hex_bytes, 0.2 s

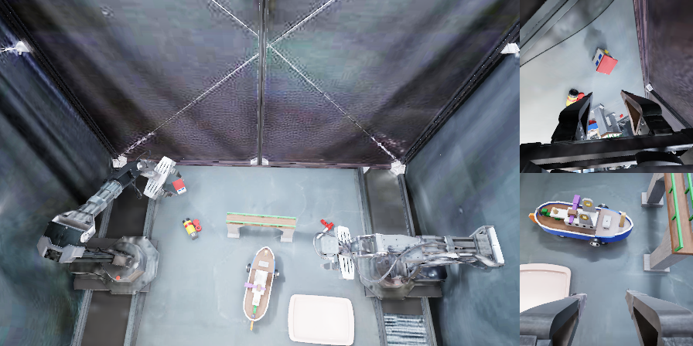R 212 1046 219, -57 82 1, 2 0 100, 40. L -294 1139 503, 40 91 12, 45 -31 84, 57. Camera 1251, 1 90 44, 100 -1 0

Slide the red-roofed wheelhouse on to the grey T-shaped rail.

80080080080080080067084E80B8277B67F46371AB
